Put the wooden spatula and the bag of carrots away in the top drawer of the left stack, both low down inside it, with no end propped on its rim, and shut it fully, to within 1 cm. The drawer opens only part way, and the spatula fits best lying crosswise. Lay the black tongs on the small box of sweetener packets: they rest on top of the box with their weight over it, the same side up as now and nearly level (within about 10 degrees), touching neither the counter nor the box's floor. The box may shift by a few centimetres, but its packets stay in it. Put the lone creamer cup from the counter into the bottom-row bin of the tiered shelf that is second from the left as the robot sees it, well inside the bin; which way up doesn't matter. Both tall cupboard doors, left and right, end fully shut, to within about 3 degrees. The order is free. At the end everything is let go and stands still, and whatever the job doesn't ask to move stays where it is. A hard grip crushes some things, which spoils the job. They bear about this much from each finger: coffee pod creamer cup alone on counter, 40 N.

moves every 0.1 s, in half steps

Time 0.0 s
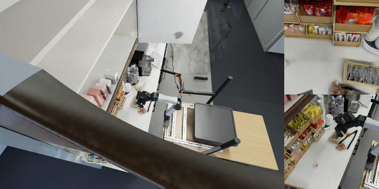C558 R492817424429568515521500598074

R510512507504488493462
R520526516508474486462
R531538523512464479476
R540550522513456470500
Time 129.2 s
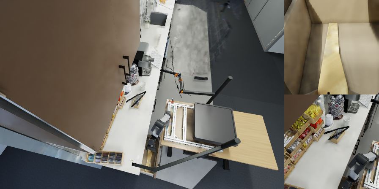C558 R523917315481562424403501525053

R507496498
R505496497
R505496497
R503496497
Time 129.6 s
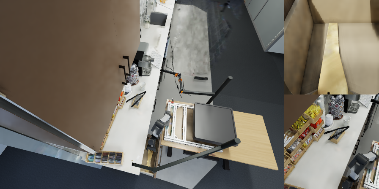C558 R524917315482562424403501524053

R501496498
R499496498
R496496499
R496496499
R497496497
R497496497
R496496499
R496496499
R496496499
R497496497
R496496499
R496496499
R496496499
R497496497
R499496498498500501514
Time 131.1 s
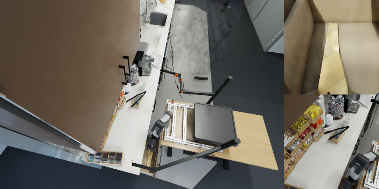C558 R525917315482562424403501523053

R499496498498500501514
R499496498498500501514
R499496496
R502496492
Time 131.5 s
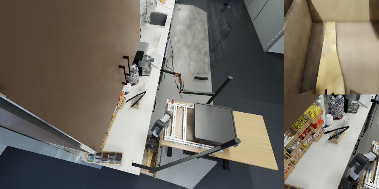C558 R524917316481562424403500524067

R502496492
R502496494
R504450495
R502404499
R509364498505500505500
R514352496510502509500
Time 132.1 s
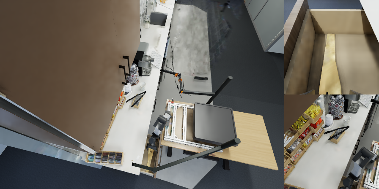C558 R524900313479559422403497524066

R526372505527508516500
R536404527543516518500
R542446541556522522500
R535466543559526525500
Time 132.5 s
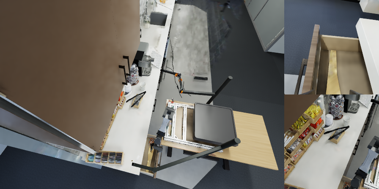C558 R532878309472561426404484523066

R532486542560530530500
R529496544559532533500
R528502539556532539500
R528504535553532540500
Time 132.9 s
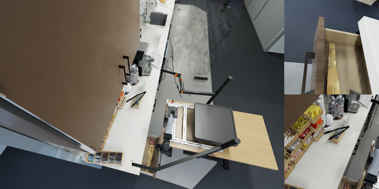C558 R542874308457570443410464525066

R527512530553532542500
R526518532554532544500
R528516535554530544500
R528512535551530546500
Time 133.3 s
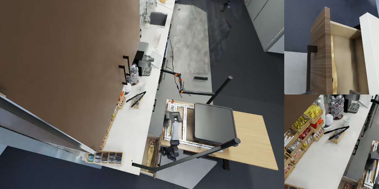C558 R551876306440571463420444523066

R529514531549528547500
R529518531549526547500
R522542533544524544500
R515560535540520541500
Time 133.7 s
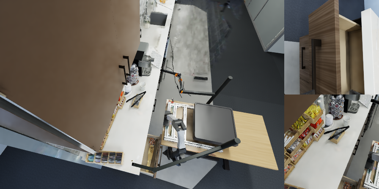C558 R560881305425564482433428518066

R504560537534516535500
R493566531524512526500
R485568523514508516500
R484562512507504512500
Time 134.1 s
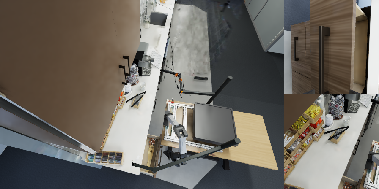C558 R561892309419558493441420512066

R482562503504502509500
R482562497500502508500
R472552496498500508500
R466544496498500508500
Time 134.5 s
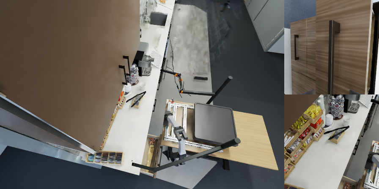C558 R561901310419558493442420512066

R458528501498500506500
R454518508502500507500
R456514510506500508500
R460506507504498507500
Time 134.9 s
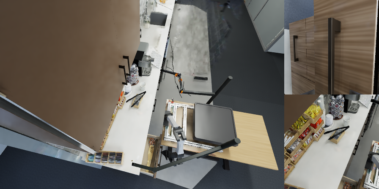C558 R556904311419558494442420514066

R464500502502498507500
R463498504504498507500
R460492501502500507500
R456488500500500506500
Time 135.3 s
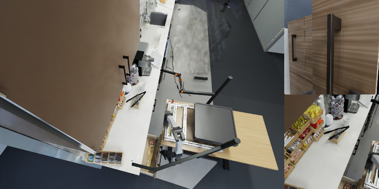C558 R553905312418558494442419512066

R449488502500500506500
R438488505500500506500
R425488508500502506500
R414488509500502506500
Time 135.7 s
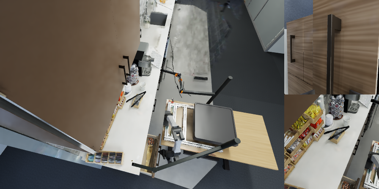C558 R549905313419558492442420512066

R407488511502502507500
R403488512502502507500
R401488513502500507500
R399486513502500507500
